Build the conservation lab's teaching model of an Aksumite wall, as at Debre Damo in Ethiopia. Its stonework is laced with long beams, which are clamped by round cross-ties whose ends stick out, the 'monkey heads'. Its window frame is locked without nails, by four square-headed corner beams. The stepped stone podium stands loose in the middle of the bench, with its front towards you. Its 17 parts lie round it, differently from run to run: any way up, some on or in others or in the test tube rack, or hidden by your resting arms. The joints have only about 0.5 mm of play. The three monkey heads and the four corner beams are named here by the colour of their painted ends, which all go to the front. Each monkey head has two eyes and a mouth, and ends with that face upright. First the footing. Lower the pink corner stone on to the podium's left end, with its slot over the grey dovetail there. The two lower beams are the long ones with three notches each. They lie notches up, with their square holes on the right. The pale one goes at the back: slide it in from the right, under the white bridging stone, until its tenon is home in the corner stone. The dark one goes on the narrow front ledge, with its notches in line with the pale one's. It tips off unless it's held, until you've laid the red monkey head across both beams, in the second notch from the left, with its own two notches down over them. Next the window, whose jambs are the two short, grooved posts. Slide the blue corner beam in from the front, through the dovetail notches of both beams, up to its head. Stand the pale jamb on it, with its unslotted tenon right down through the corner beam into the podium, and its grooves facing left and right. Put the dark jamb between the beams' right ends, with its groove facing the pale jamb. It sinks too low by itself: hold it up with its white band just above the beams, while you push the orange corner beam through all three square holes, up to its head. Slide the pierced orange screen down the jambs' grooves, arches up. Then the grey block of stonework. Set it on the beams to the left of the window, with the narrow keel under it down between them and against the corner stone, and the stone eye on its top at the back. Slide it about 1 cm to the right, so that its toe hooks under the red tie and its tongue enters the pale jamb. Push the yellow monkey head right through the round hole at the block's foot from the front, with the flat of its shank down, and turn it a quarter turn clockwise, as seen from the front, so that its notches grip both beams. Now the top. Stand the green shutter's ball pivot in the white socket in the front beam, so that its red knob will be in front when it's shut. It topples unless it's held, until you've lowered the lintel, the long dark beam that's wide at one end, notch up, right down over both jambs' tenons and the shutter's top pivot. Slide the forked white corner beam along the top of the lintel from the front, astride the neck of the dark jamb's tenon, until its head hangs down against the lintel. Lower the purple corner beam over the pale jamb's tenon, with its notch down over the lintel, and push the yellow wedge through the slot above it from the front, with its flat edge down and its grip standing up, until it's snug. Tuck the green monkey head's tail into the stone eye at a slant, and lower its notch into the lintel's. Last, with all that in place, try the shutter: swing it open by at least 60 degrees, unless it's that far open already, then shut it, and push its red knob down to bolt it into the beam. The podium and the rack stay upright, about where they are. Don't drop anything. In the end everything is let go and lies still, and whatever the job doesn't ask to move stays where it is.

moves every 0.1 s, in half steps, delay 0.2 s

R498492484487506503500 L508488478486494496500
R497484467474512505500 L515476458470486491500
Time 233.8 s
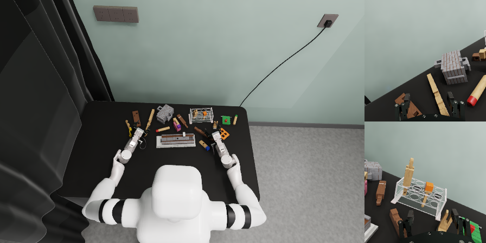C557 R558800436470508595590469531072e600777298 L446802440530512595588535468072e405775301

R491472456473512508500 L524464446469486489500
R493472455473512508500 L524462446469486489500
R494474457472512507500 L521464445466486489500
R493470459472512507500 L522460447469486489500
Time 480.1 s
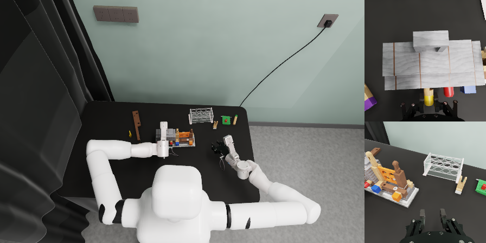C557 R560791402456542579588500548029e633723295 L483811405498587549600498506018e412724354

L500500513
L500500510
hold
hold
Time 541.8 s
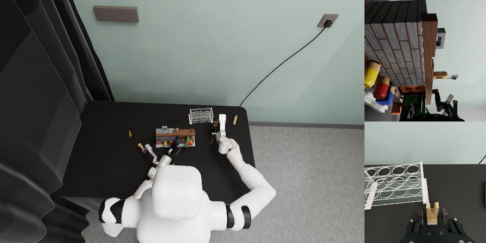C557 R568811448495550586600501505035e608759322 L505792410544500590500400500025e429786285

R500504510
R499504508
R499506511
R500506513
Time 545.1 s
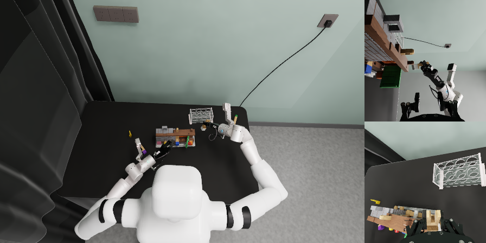C557 R544776428443558558580556523022e617749319 L497773392573501569500400501035e402774280

R456472471484484531490
R456472471484486531490
R456476471482484529490
R455476472481484530490
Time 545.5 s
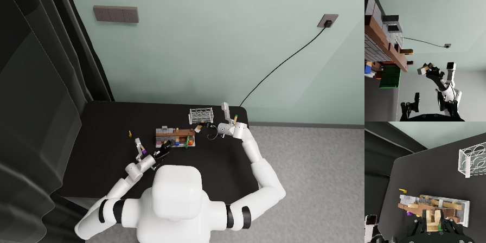C557 R534770421425550544563574523022e616750321 L497773392573501569500400501035e402774281

R455474472482486532490
R452480472484484531490e491498515
R452488472482484529490e488498517
R455498475481484528490
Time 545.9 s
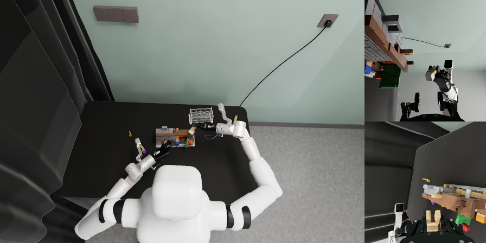C557 R525766415412537530544588520022e613752323 L497773392573501569500400501035e402774281

R453502476482484529490
R455516482482484529490
R460526485484486525490
R468526492486490518490e478506520
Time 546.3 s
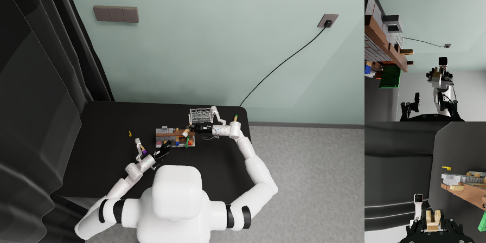C557 R515765409403518513519597511022e609754327 L497773392573501569500400501035e402774281

R475518494491494515490e489494519
R483520498493494508490
R483516498493494508490
R486510498495496509490
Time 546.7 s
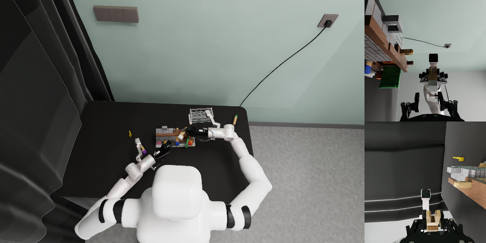C557 R509769407400508506508600505022e604756330 L497773392573501569500400501035e402774281

R488508497496498508490e497490512
R489510499495498507490e500482516
R492514499495496504490
R493510501497496505490
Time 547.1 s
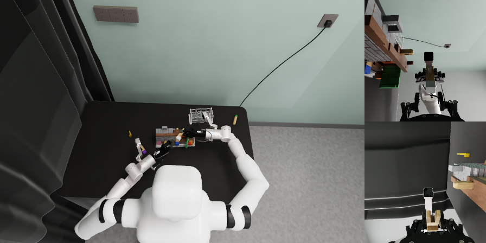C557 R507771406400502504502600502022e601757332 L497773392573501569500400501035e402774281

R494504499 Le508504497
Re504490505 Le508504497
Re507488505
hold
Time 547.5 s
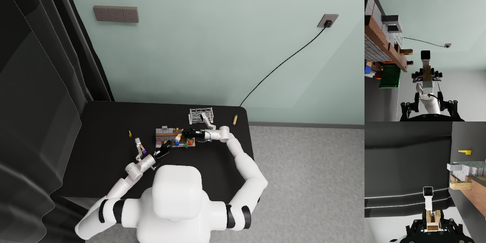C557 R505772406400499501499600500022e600756333 L497772392573501569500400501035e402774281

hold
hold
hold
hold
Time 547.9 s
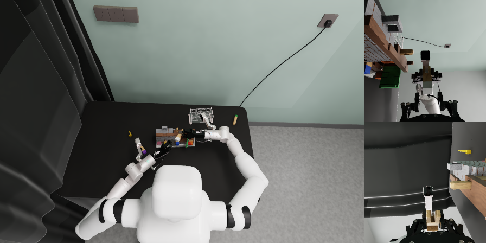C557 R505772406400500501500600500022e601755334 L497773392573501569500400501035e403775281

L513500510
L522502518
L521500517502498499500
L515500516
L514500514
L511500514
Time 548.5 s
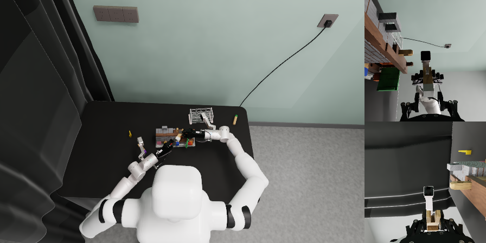C557 R505772406400499501499600500022e601755334 L500773394572500569500400501035e406777283

L509500511
L509500511
L510500513
L510500513
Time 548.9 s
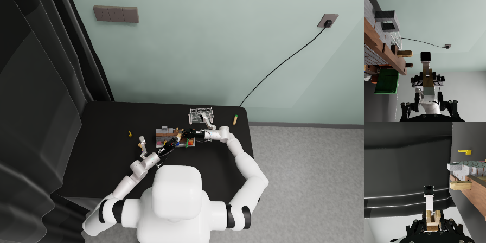C557 R505772406400499501499600500022e601755334 L502773396572500569500400501035e408778285

L507500509
L502500506500500500465
L500500503500500500465
L500500503500498500477
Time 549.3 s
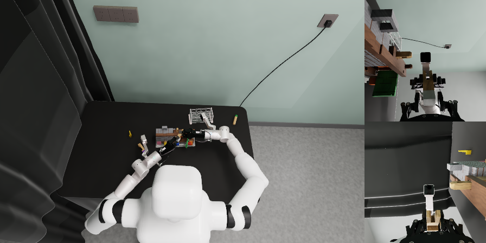C557 R505772406400499501499600500022e601755334 L504773398572500569499400501023e410779286

L500500503500498500479
L500500503500500500479
L498500501500500500479
hold
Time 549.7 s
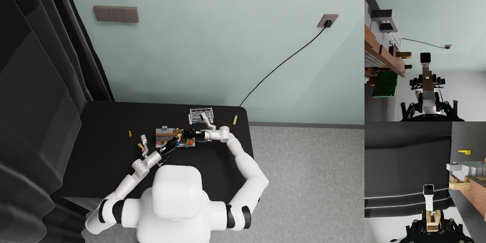C557 R506772406400500502500600500022e601755334 L504773398572500569500400501022e410779287

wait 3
R499500498500500500514
R499500498500500500512
R500500500500500500510
hold
hold
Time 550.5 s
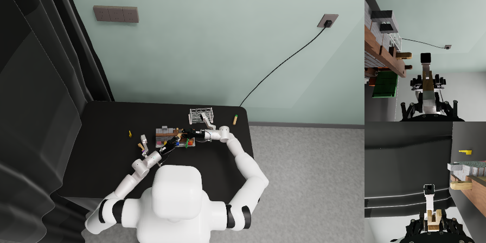C557 R505772406400499502499600500032e601755334 L504773398572500569499400501022e410779287

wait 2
R513502500
R524502499
R528500501
R517500502e517474505
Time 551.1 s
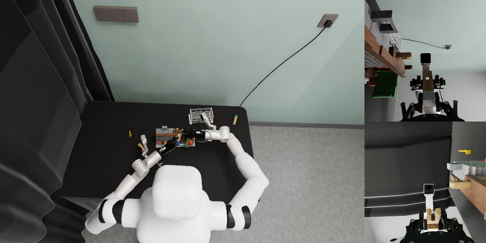C557 R508772406400499501499600500033e602754334 L504773398572500569499400501022e410779287

R514500502e516470508
R516504500
R516502500
R516500500
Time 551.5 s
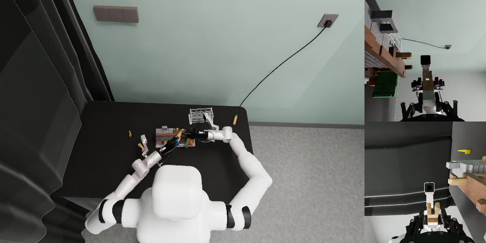C557 R511772406400499502499600500033e604751334 L504773398572500569499400501022e410779287

R517500499e514476504
R514500499e513472507
R508504501
hold
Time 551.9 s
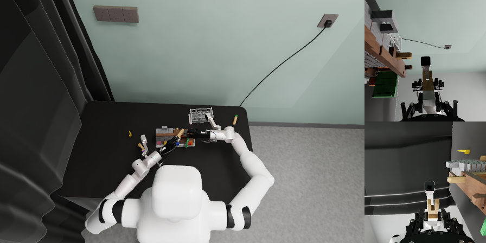C557 R514772406400499502499600500033e605749335 L504773398572500569499400501022e410779287

hold
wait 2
R513506497511504489500
R529512495523510477500
R542512495526512475500
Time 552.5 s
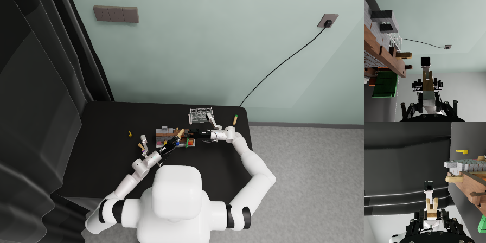C557 R515773406400503503503600503033e608746333 L504773398572500569499400501022e410779287

R539510495527510476500
R536510494527510476500
R538508493527510476500e540468463
R538510493527510476500e537468460
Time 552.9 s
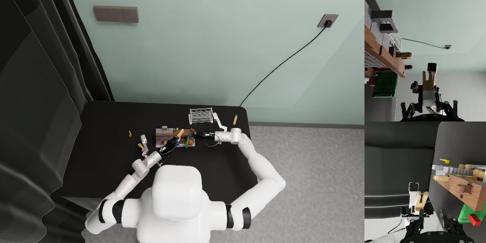C557 R522776406402518512520596519033e615742327 L504773398572500569499400501022e410779287

R538514493526510475500
R537514492524510476500
R537512492524510476500
R537514492526510475500
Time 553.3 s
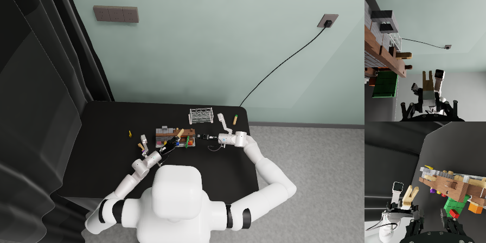C557 R530779405409533526541584536033e623736319 L504773398572500569499400501022e410779287

R538512493526510475500
R537512492525512477500
R537514492525512477500
R537516489524510476500
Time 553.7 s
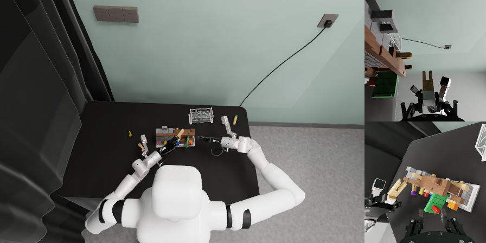C557 R538782405419542541558566547033e628732310 L504773398572500569499400501022e410779287

R535516490524510476500
R535516490524510476500
R534518488524510476500
R535516490524510476500
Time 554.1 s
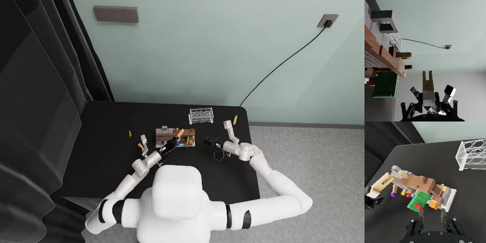C557 R545785404429546554571548552033e631729303 L504773398572500569499400501022e410779287

R535518490524510476500
R521512491512506486500
R517512489509506488500
R522508495516508485500
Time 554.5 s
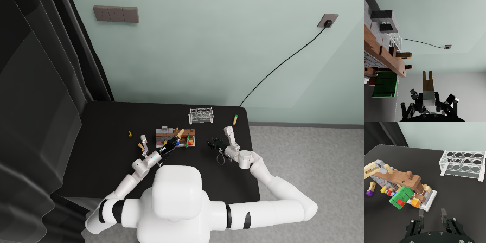C557 R553788403442547567581525553033e632726297 L504773398572500569499400501022e410779287

R521512491514506486500
R509510493507502492500
R509508495505502493500
R512504496508504491500
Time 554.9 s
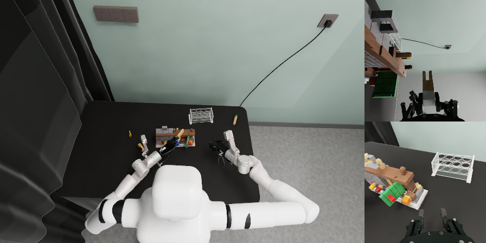C557 R556789403449545573585513551033e633725295 L504773398572500569499400501022e410779287

R513508494508504491500
R513508494509504493500
R513508494508504491500
R508508494505504493500
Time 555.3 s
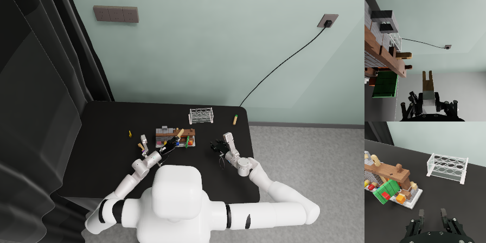C557 R559790403453543577587504550033e633725295 L504773398572500569499400501022e410779287

R502504496
R500502497
hold
hold
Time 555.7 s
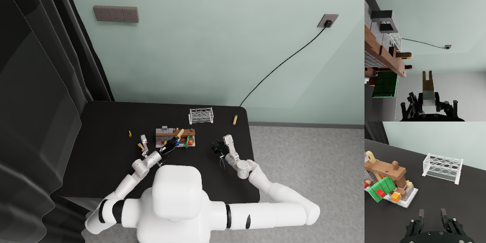C557 R560791402457542580588499548033e633725294 L504773398572500569499400501022e410779287

L497512492504498518490
L490522485508494532490
L490524477508494537490
L490528475506494536490
L490530477507494538490
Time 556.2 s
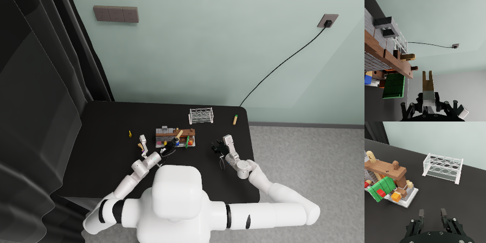C557 R560791402457542580588499548033e633725294 L502777396569510572519402497022e407778286

L490530477508494537490
L491532476507494535490
L491536476506494536490
L493538478506494536490
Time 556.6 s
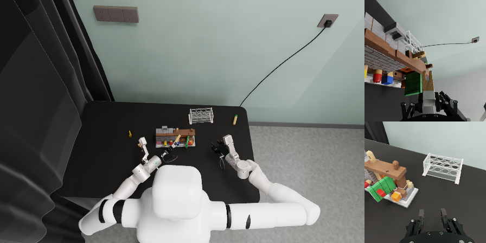C557 R560791402457542580588499548033e633725294 L499782393561523576542410493022e404776285

L493538478508494537490
L493538478508494537490
L493540478506494536490
L495540478506494536490
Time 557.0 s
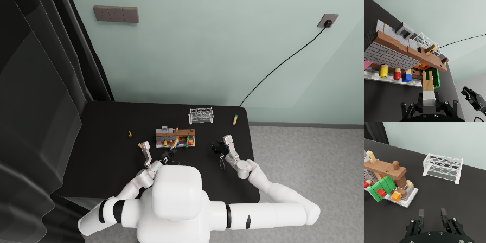C557 R560791402457542580588499548033e633725294 L496791389547535581569428491022e404776285

L498540478507494535490
L498544481506494536490
L496546482506494536490
L500544490507494535490
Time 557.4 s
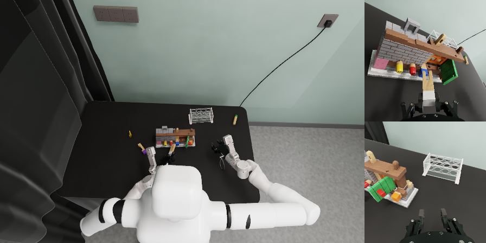C557 R560791402457542580588499548033e633725294 L494799385533541585585447492022e406777284

L502546493506494536490
L506542501504496535490
L509536505505496529490
L508528507506496523490
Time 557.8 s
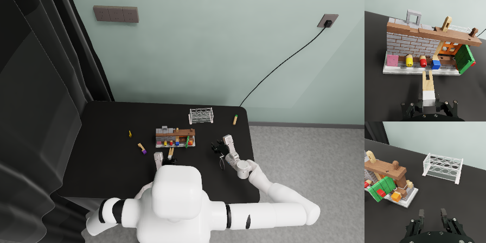C557 R560791402457542580588499548033e633725294 L493808384518544588596473494022e412780286

L509522505504498518490
L508518507503498513490
L505514506501498512490e528510493
L505512506501498512490e528510491
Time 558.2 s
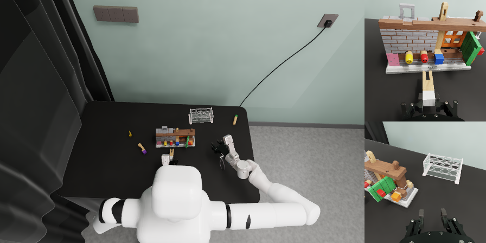C557 R560791402457542580588499548033e633725294 L494813385508543590599489496022e418783288

L504516505503496510490
L502516503503498510490
L504512502501500507490
L504502502e514504492
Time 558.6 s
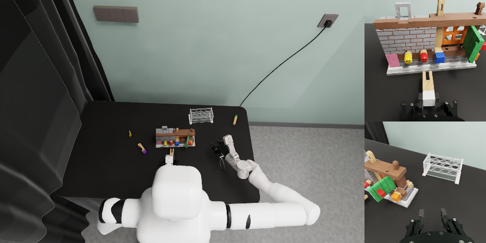C557 R560791402457542580588499548033e633725294 L494817386503542591600498498022e422785287

L504498502e513504490
hold
hold
hold
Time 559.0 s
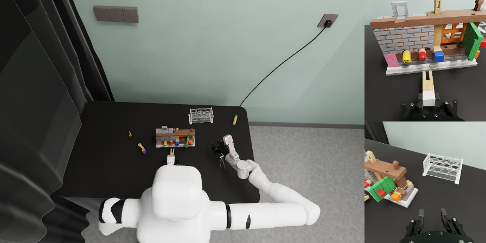C557 R560791402457542580588499548033e633725294 L494817387502541591600500498022e424785286

hold
L502516499
L499532498
L499528498
L502514499
L503506500e511502489
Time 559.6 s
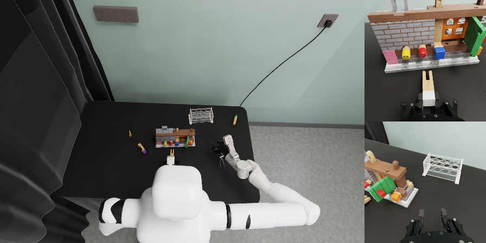C557 R560791402457542580588499548033e633725294 L494821387502542591600500498022e424785286

L502506499e510502487
L499506498
hold
L500500500500498500515
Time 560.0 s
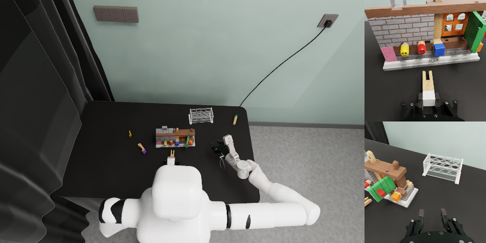C557 R560791402457542580588499548033e633725294 L495822386502542591600500498022e425785285

L498500501500498500515
L500500500500500500513
hold
hold
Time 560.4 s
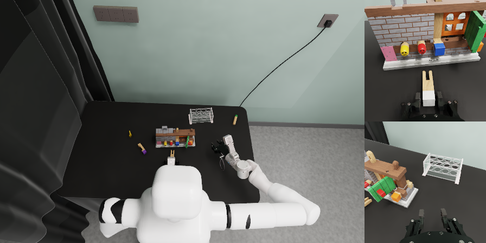C557 R560791402457542580588499548033e633725294 L495822386502542591600500498035e426785284

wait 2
L499494488
L498490478
L500490474
L502494483
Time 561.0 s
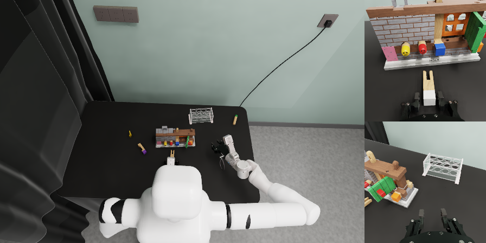C557 R560791402457542580588499548033e633725294 L494822385502541591600499499035e425785284

L502494486
L502494486e504498479
L500494484e504498476
L500496484
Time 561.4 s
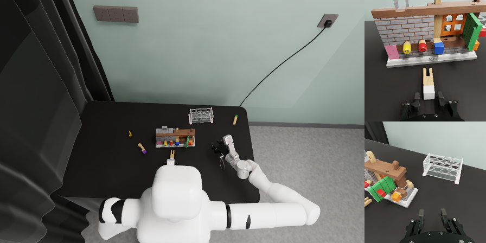C557 R560791402457542580588499548033e633725294 L494820382502541591600500498035e424785282

Re500500500 L501496492e496498501
L501496492
Re500500500 L502496496e491498512
L502494496
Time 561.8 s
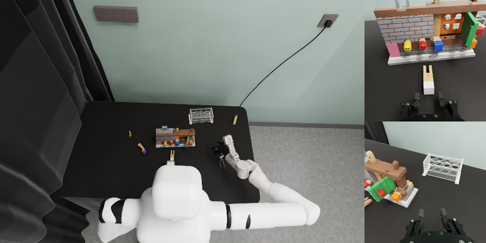C557 R560791402457542580588499548033e633725294 L494820379502542591600500498035e424785279

L502494499
L502496499
hold
hold
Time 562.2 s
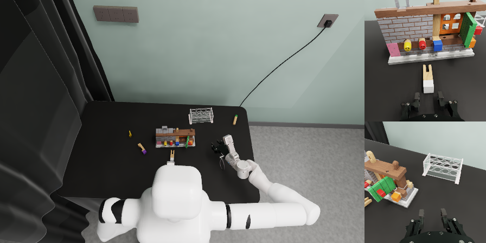C557 R560791402457542580588499548033e633725294 L494819378502542591600500498035e422784280

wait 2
L477486513500506500500
L451474526500512500500
L432466533501514502500
L455476523501510502500
L456478522501510502500
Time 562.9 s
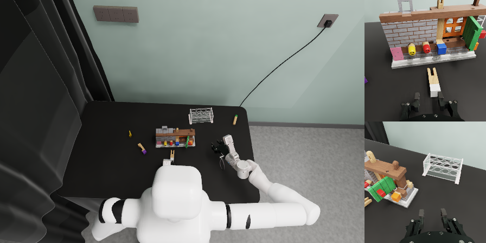C557 R560791402457542580588499548033e633725294 L489816381507542590600499492035e415781281

L449476525500514500500
L432466533502514503500
L456476522502508503500
L457476523501508502500
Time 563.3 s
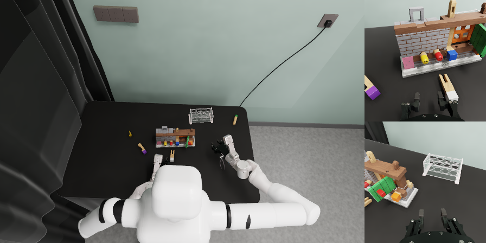C557 R560791402457542580588499548033e633725294 L479812385516543589599499483035e403774283

L450474527500514500500
L432464536504514502500
L455476523501508502500
L456476522501508502500
